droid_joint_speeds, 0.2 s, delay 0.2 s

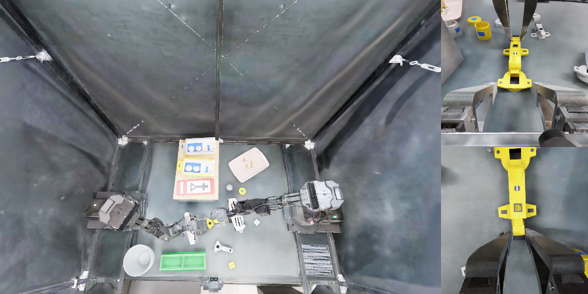R joints 2 9 35 14 24 -24, -34 -66 29, -12 38 -92, 97 23 -3, 14. L joints -25 22 49 -54 -47 20, -63 45 17, 24 -82 -52, -96 -28 -1, 49. Camera -164 1 1135, 44 -2 -90, 1 -100 3

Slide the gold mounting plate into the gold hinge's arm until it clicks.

[0.02, 0.05, -0.11, -0.08, 0.05, 0.09, 1.00, 0.00, 0.00, 0.00, 0.00, 0.00, 0.00, 0.89]
